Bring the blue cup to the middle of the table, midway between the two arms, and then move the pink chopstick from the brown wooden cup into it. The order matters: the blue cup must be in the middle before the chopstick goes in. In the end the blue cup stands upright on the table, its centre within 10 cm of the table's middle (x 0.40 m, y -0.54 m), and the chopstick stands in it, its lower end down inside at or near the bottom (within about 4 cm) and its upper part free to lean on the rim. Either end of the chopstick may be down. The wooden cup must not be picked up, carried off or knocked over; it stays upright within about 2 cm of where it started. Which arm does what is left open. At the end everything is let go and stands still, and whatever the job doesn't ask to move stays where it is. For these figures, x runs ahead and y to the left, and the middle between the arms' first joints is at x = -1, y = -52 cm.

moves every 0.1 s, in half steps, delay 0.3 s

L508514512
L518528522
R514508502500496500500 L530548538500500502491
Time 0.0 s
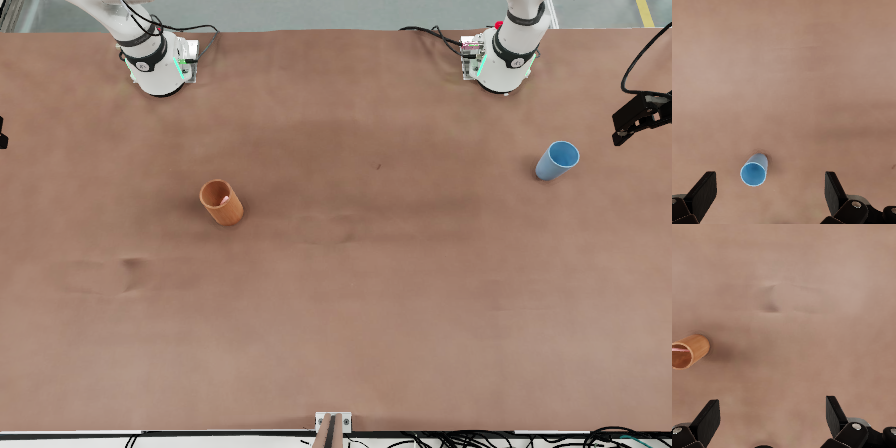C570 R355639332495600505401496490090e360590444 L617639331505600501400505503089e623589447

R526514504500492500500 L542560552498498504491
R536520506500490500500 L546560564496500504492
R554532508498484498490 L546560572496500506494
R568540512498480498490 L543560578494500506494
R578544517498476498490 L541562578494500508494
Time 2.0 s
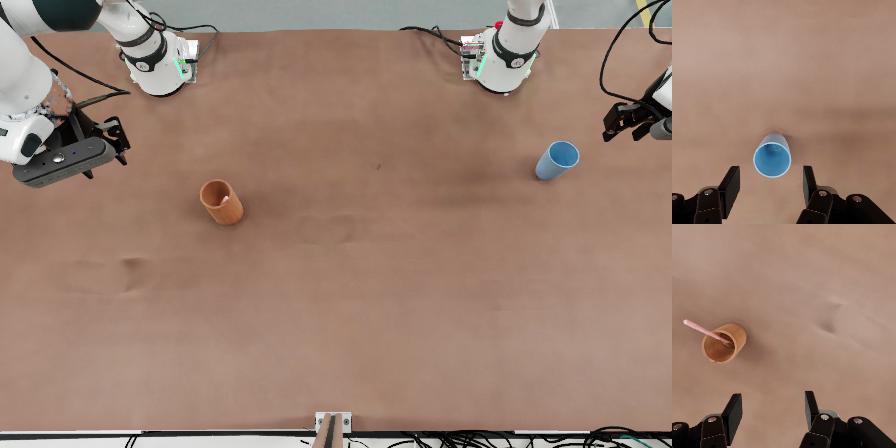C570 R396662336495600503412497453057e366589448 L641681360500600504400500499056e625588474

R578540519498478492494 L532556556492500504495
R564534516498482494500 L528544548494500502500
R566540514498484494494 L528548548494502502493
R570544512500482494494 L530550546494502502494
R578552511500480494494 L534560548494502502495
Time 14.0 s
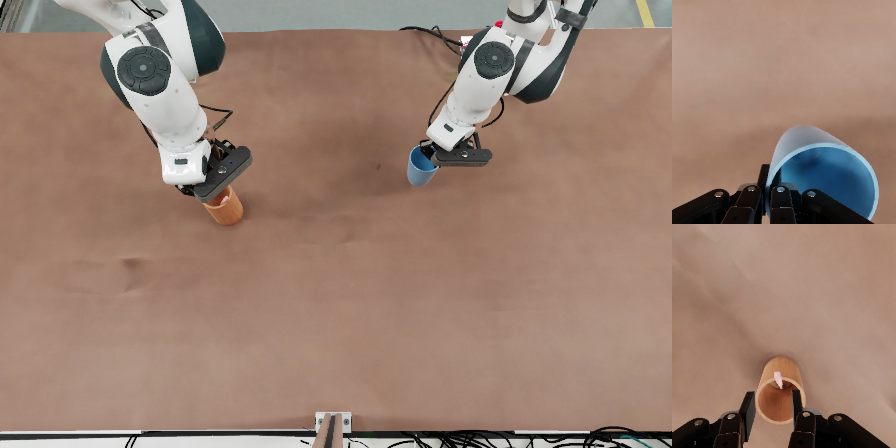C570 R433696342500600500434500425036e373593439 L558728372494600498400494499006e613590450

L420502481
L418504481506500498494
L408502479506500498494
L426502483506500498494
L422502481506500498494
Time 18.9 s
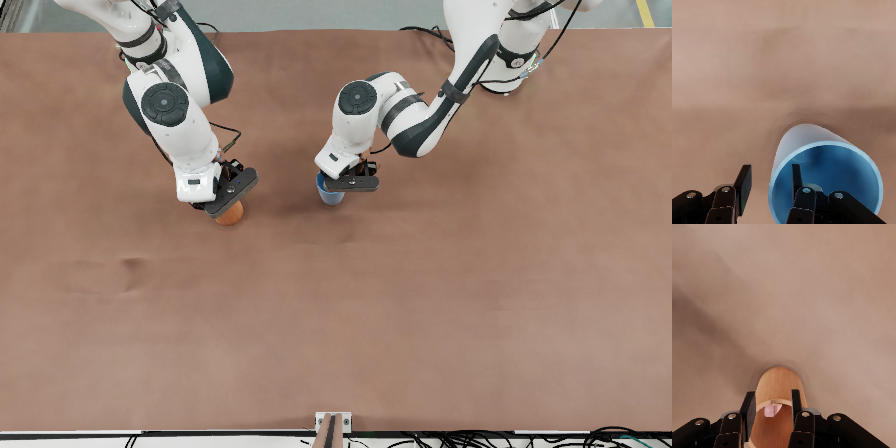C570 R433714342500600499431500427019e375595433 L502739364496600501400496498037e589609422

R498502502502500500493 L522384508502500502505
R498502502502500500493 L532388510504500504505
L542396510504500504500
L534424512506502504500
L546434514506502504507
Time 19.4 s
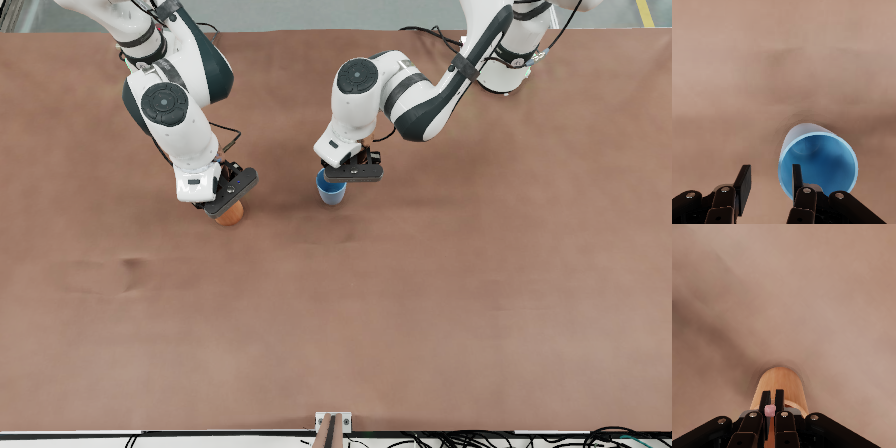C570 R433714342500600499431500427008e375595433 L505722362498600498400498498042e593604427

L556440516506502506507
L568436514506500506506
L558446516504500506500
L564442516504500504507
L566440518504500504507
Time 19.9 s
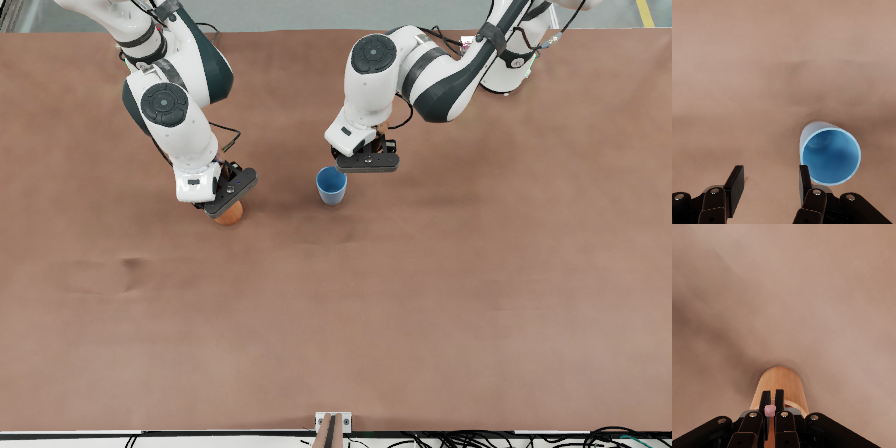C570 R432714342500600500431500427008e375595433 L513709360499600499400499498050e599598433

L572434518504500504507
L560446518502500506500
R502494500 L564444516502500506507
R504488498 L568444516502502506507
R506480498 L574438511504502506506
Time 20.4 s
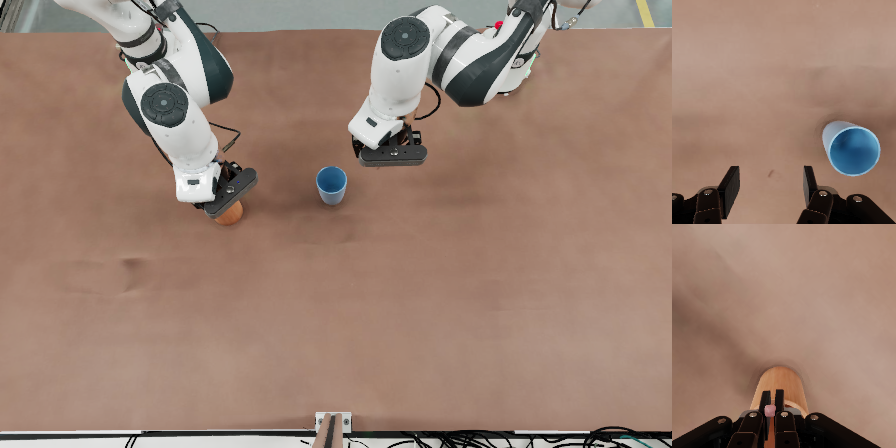C570 R432714342500600500431500427008e375595433 L524699358500600499400500498057e605594439

R508480496 L560450512502500506500
R510472496 L562446512502500506507
R510464494 L562446514502500506507
R512458494 L570440514502500506507
R512462496 L556452514502500506500
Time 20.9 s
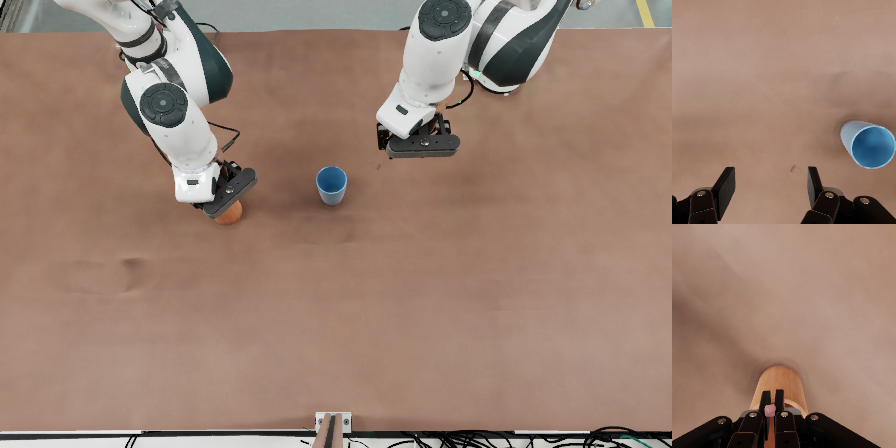C570 R432713342499600501431500428008e375595433 L536689356501600499400501498064e610591446

R518432494 L572438512502500506507
R522402492 L588424509502502506507
R528368486 L604408505502502506513
R532348482 L612396501502502508507
R532358484 L598402503502500508511
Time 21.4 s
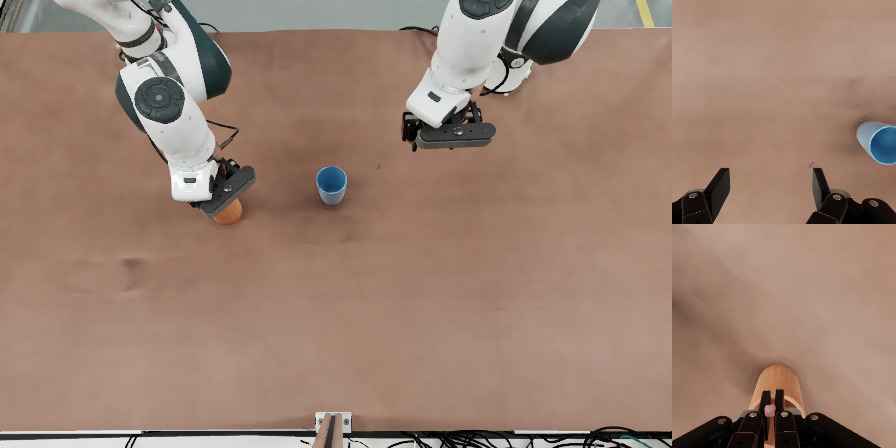C570 R433705340499600501431500428008e374595434 L549679355503600499400503498078e615589453

R530378486 L578414503502502508500
R526426490 L540444506502502508500
R520464494 L510472506502502508500
R518492498 L492490506502502508500
R516502500 L486498506502502508500
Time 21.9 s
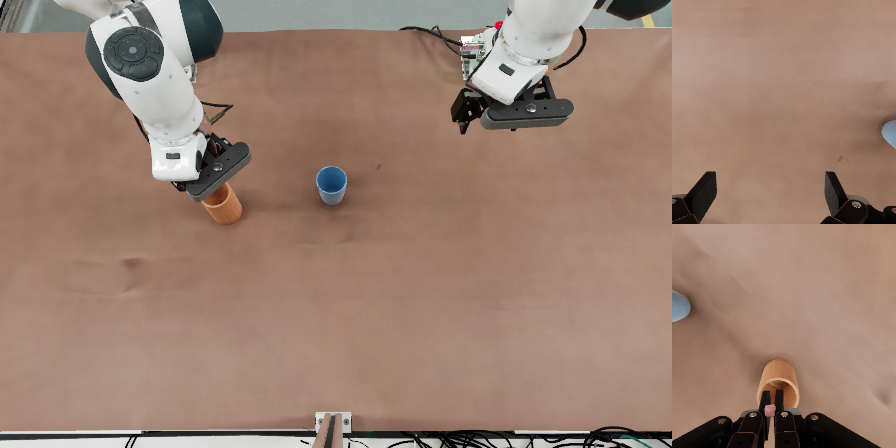C570 R435681337499600500431499428008e374593437 L569662354504600499400504497089e619588461

R516502500 L486498506502502508500
R516502498 L486498506502502508500
R514502498 L488498506502502508500
R512502496 L494498502
R508502494
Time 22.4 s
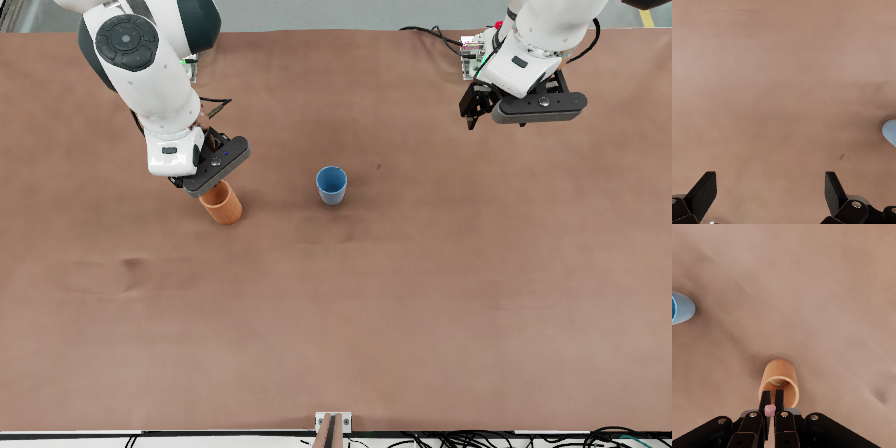C570 R436679337499600500431500428008e374593437 L569661354502600500400502497089e620588462

R506500492
R504500492
R502500494
hold
hold
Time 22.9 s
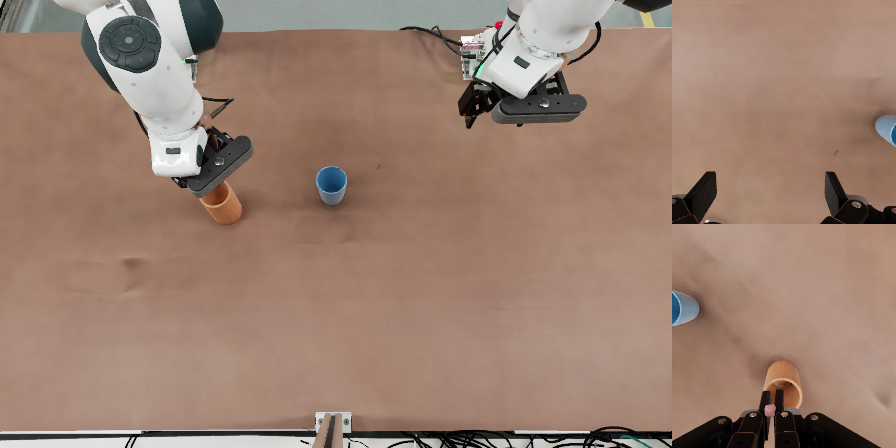C570 R438680337500600501431501427008e374594437 L568661354500600501400500498089e620588462

hold
hold
hold
hold
hold
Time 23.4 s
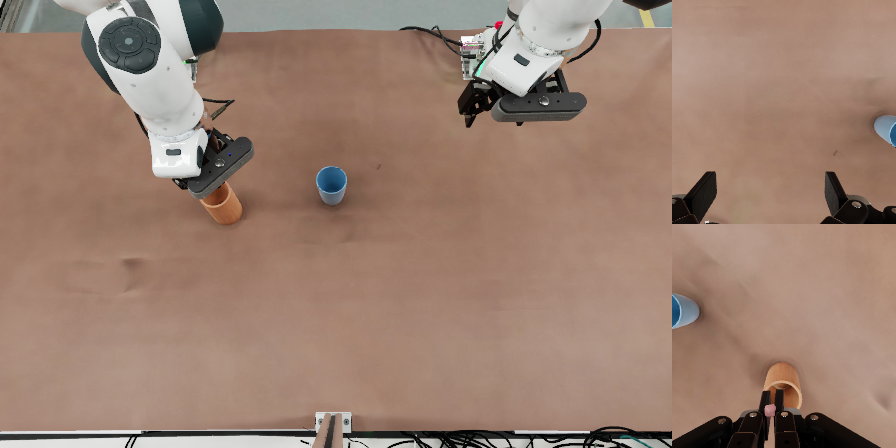C570 R438680337500600500431501427008e375594436 L568661354500600500400500498089e620588462

R518498504
R538498508
R566496514498500500493
R588496517
R594498517496504500493
R596498513
R592498509496504500493
R590498505496504502493
R562500498496506504493
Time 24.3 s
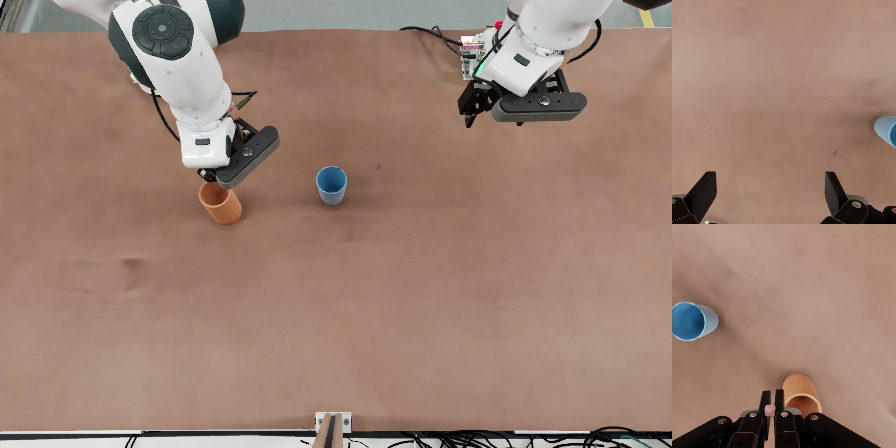C570 R453679341503600500433502426008e378595435 L568661354500600500400500498089e620588462

R564500498494506506493
R568500500494506506493
R578498503494504506493
R560498502496504506493
R562500504496504508493
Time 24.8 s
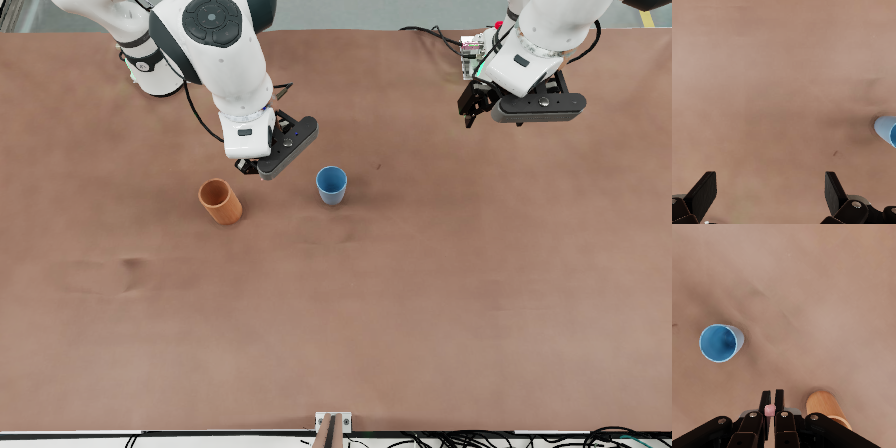C570 R468678344506600499433503426008e383599431 L568661354500600500400500498089e620588462

R566502502496506508493
R578502505496506506493
R562502502496506506493
R566506502496506506493
R566508502494506506493
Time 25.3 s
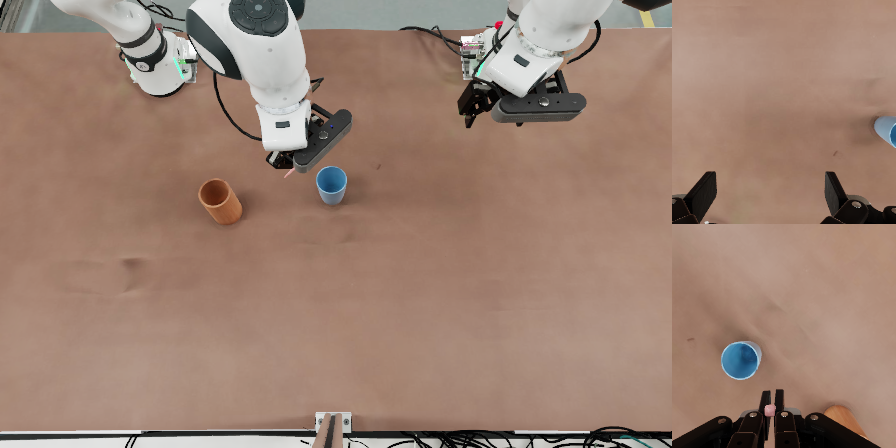C570 R483678347507600498433503426008e389603427 L568661354500600500400500498089e620588462

R570508502494506506493
R562508502494504506493
R554510500496504506493
R542510496496506506493
R534510494496506506493
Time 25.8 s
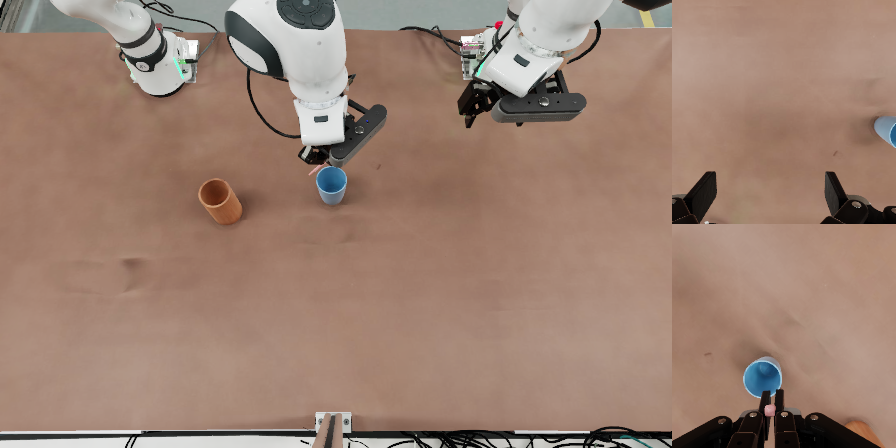C570 R498681350507600497433503425008e397610423 L568661354500600500400500498089e620588462

R526508492494506506493
R520506494494506506493
R516504494494506506493
R512502494494506506493
R510502494494506506493
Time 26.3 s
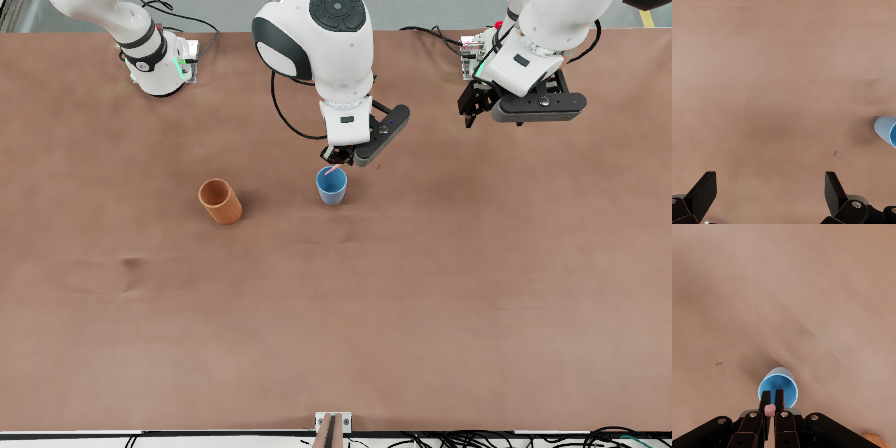C570 R505683350508600498434503425008e402615421 L568661354500600500400500498089e620588462

R510504494494506506493
R506502494494506508493
R502502494494506508493
R498498492496508508493
R496498490494508506493
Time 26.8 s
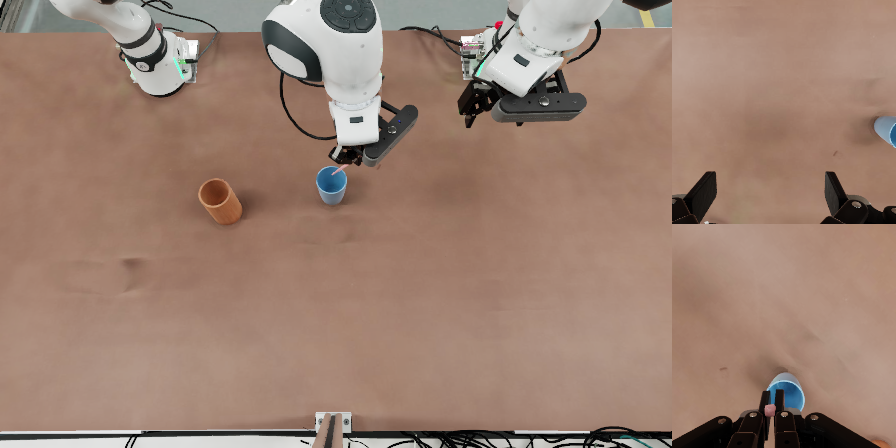C570 R508684351508600497434504425008e404617421 L568661354500600500400500498089e620588462

R494496490494506506493
R492496490494506506493
R494498494496504506493
R498498498
hold
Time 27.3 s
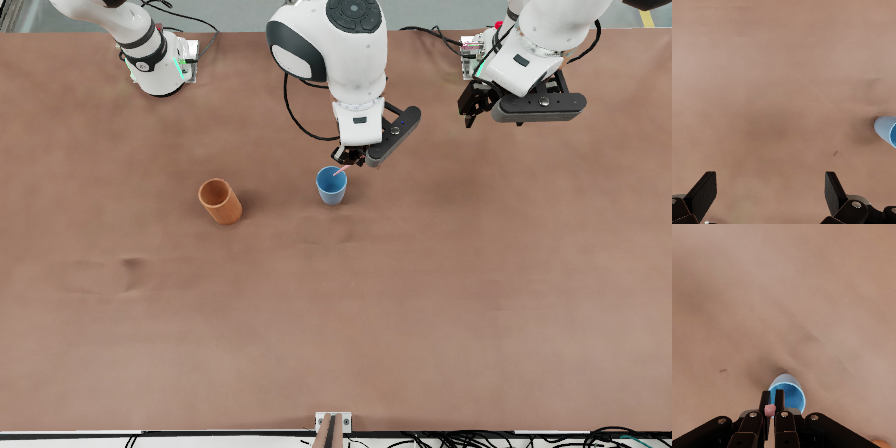C570 R508684350507600496433502426008e405618420 L568661354500600500400500498089e620588462

hold
hold
hold
hold
hold
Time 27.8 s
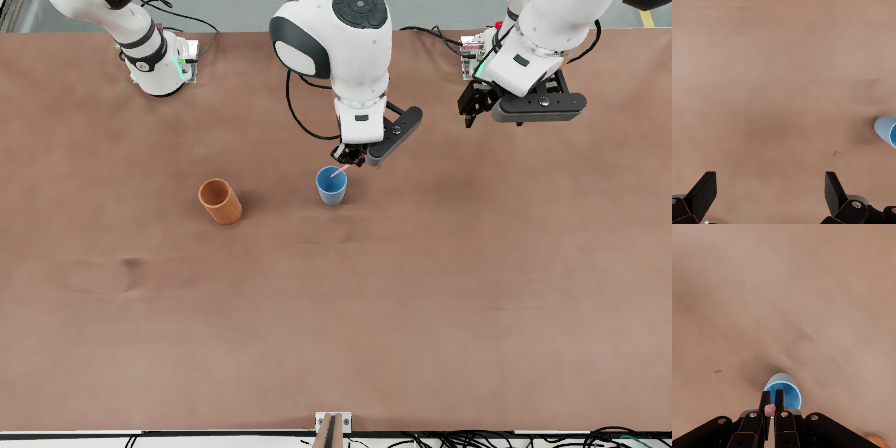C570 R508684350505600495432500427008e406619420 L568661354500600500400500498089e620588462

R496518502
R494538504
R492568506
R488590508
R486586508
R480590510
R478590510
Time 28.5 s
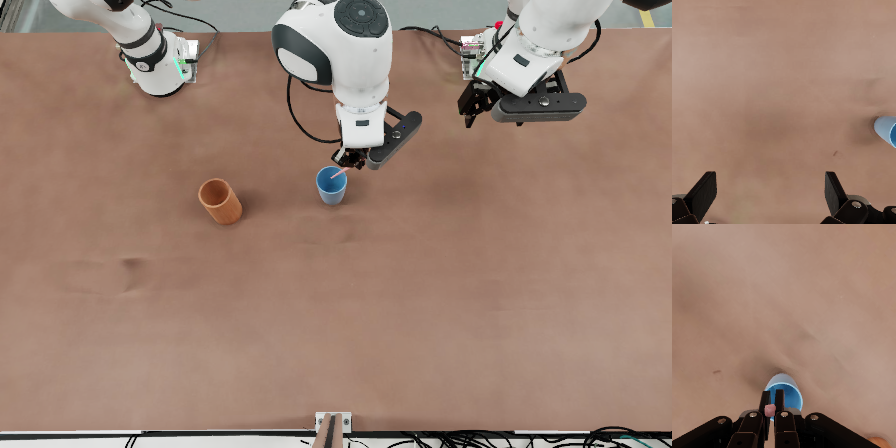C570 R508690351505600496432500427008e406619420 L568661354500600500400500498089e620588462

R478576510
R478570510
R478564508
R480550506
R482542504
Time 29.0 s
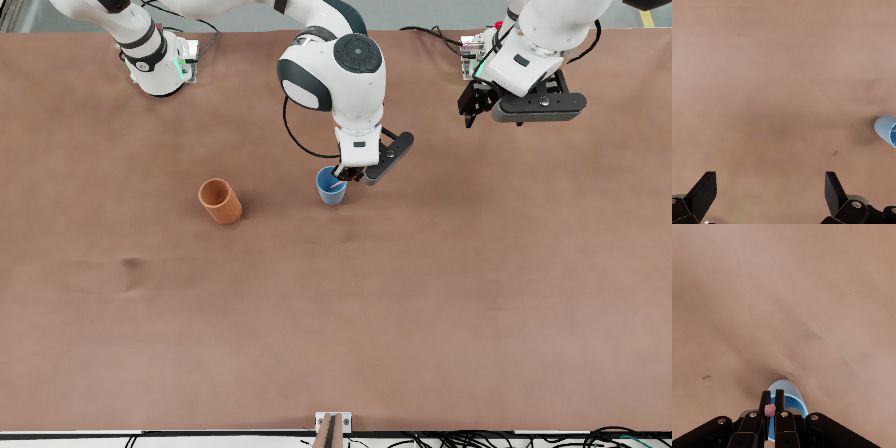C570 R507706352504600496432500427008e405620419 L568661354500600500400500498089e620588462

R484532504
R486528504
R486518502498502498529
R488510500498502498529
R488504500498502498529
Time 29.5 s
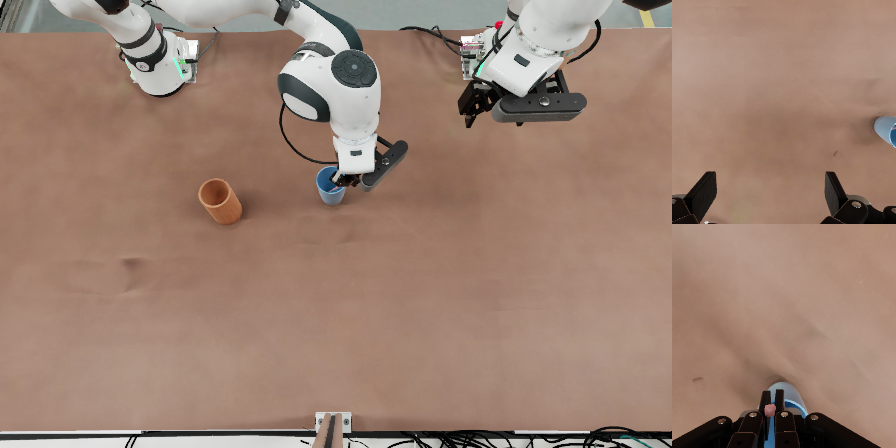C570 R506713353504600496432500427008e405620418 L568661354500600500400500498089e620588462

R488504500498502498517
R486484500498502498513
R486464502498502498508
R480422504498502498524
R474384506498502498517
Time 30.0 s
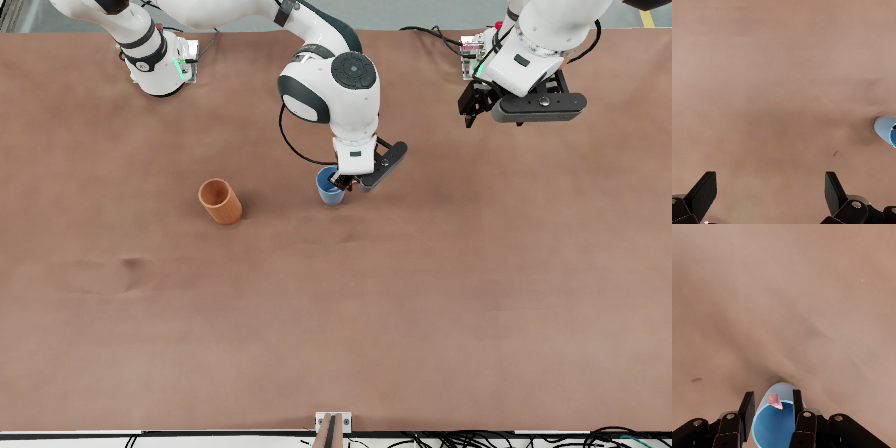C570 R506714353504600496432500427037e405619419 L568661354500600500400500498089e620588462

R452360510500502500534
R434352512502500498522
R426372515504500498528
R426396519506498498516
R444442520506496498511
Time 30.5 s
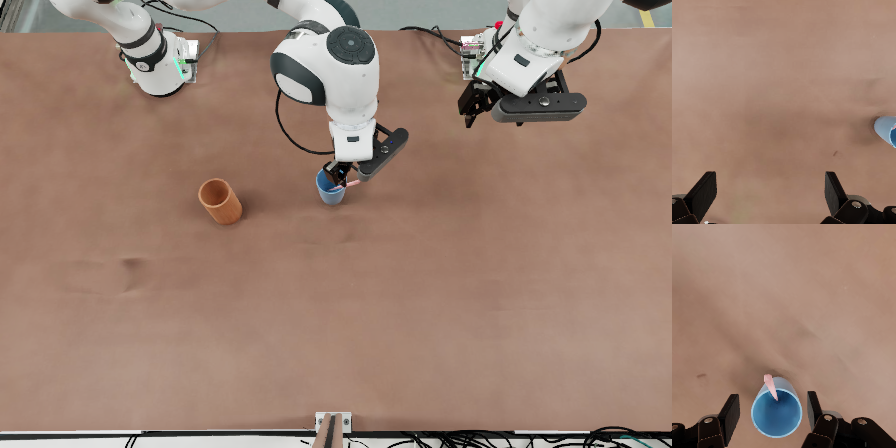C570 R503696351504600493431497428074e402615421 L568661354500600500400500498089e620588462

R462480524506496498500
R476504528506496498500
R482514528508496498500
R484510524506496498500
R486506522506496496500
